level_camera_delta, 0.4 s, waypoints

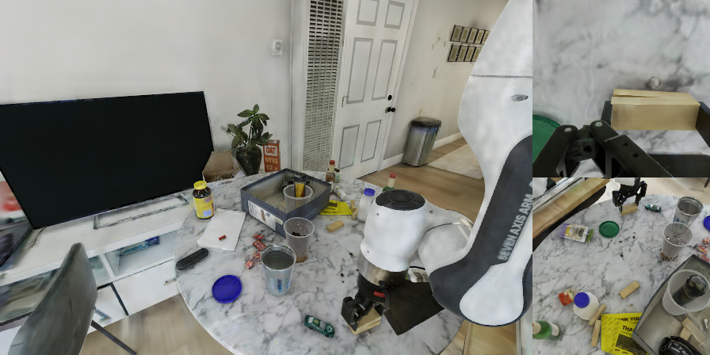R 224 542 312, 0 100 0, -93 1 -36, 74. Camera 567, -1 44 90, 100 3 0

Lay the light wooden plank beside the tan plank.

R490490530500504500460
